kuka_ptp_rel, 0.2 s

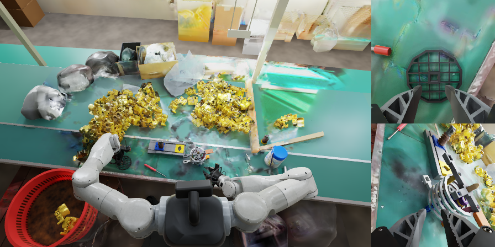R joints -11 -21 -49 -131 24 17 -33, 308 -107 110, 64 50 -58, 76 -29 58, 24. L joints 7 -30 23 -67 -17 15 -59, 430 438 63, 0 0 -100, -97 -22 0, 32. Camera -119 31 1310, 54 -2 -84, -5 -100 -1

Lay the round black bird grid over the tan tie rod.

R: PTP_REL {A1 -3.33, A2 -0.15, A3 0.80, A4 1.86, A5 3.20, A6 -6.31, A7 -2.99}
R: GRIP(23.6)
L: GRIP(32.8)
